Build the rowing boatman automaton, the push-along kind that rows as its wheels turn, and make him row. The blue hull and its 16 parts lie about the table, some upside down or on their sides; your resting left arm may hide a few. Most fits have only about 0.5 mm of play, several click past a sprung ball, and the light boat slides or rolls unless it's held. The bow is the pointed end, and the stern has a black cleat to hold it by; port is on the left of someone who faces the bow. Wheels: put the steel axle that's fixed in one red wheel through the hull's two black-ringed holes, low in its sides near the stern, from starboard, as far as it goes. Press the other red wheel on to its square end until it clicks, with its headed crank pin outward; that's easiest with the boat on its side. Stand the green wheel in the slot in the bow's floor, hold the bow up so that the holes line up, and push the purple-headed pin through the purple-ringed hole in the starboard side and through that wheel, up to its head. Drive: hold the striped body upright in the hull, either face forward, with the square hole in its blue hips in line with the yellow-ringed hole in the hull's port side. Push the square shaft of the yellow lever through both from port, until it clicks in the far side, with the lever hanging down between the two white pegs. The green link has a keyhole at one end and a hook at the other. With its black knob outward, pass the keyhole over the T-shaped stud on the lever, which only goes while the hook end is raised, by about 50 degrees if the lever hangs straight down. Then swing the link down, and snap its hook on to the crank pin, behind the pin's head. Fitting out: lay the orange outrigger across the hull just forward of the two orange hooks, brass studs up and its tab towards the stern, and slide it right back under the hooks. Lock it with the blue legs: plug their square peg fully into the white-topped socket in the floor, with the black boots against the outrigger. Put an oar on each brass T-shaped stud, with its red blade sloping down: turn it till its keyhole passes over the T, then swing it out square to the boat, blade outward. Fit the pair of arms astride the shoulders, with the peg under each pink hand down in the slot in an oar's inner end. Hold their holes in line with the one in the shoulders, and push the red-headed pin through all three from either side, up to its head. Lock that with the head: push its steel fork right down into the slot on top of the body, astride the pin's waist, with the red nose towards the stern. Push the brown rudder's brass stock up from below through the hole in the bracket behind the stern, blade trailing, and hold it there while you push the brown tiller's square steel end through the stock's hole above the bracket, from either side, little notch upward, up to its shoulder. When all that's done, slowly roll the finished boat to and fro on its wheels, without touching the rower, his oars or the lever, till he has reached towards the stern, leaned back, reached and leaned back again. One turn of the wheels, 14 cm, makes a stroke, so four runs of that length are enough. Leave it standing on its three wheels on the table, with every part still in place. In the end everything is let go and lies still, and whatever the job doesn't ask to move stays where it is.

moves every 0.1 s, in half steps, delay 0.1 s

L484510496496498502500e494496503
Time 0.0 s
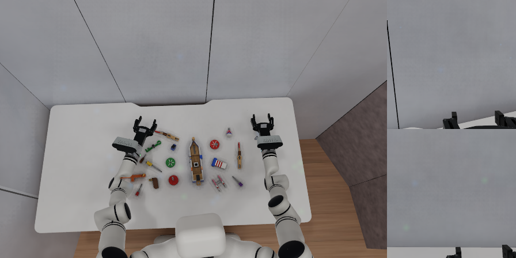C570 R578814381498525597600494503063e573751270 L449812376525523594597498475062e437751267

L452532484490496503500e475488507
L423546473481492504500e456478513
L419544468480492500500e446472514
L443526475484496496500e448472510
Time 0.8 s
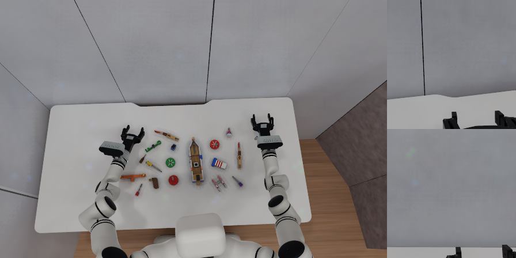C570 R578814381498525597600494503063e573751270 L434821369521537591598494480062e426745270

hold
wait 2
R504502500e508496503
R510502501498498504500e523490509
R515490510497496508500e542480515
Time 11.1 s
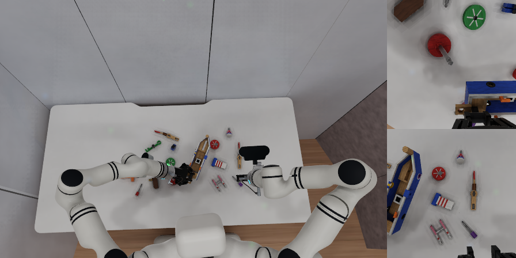C570 R550788305495598519600503508030e595673284 L497806309559581502544466583024e411710282

L460480495537538494490
L460484495539534497490
L460486495540532499490
L462486495544532499490
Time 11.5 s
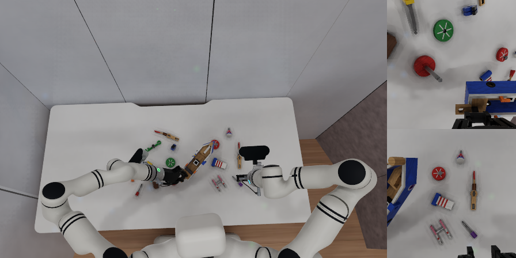C570 R550788305495598519600503508030e595673284 L490802308562578508564444553024e401711273

L462492497546528503490
L462496495546524505490
L468498496545522507490
L468500494543518507490
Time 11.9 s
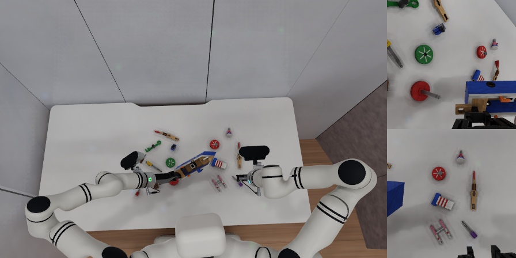C570 R550788305495598519600503508030e595673284 L484801307563575520572434521024e395711264

L472500495541516509490
L472502497541514511490e474536428
L474504495544516515490
L475508491544512515490
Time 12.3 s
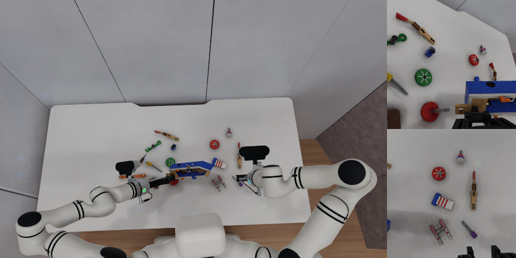C570 R550788305495598519600503508030e595673284 L477802307560572536579439490024e390714251

L471514488550510520490
L469516488553510525490
L469518488555506529490
L469520490559504531490
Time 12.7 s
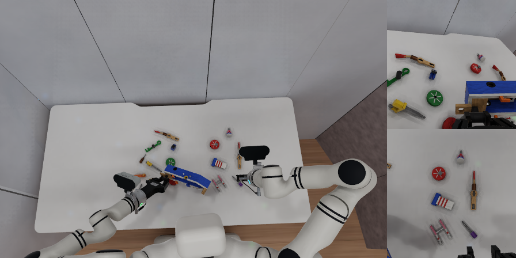C570 R550788305495598519600503508030e595673284 L471804306552564557585465461024e393729226

L473524489547500528490
L475528489535498524490
L486520496521498513490
L494520499508498503490
